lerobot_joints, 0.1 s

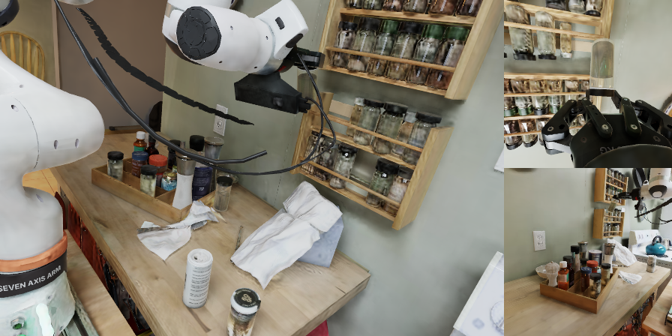R joints -71 -61 47 -155 135 118 -105, 534 -66 496, 99 16 -5, -16 99 -6, 49. Camera -74 -515 520, 69 62 -37, 71 -68 18
{"j1.pos": -71.4, "j2.pos": -61.0, "j3.pos": 46.6, "j4.pos": -155.0, "j5.pos": 134.6, "j6.pos": 117.5, "j7.pos": -105.2, "grip.pos": 55}

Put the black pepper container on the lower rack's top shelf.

{"j1.pos": -74.0, "j2.pos": -59.7, "j3.pos": 46.9, "j4.pos": -153.6, "j5.pos": 136.9, "j6.pos": 117.5, "j7.pos": -107.7, "grip.pos": 10}
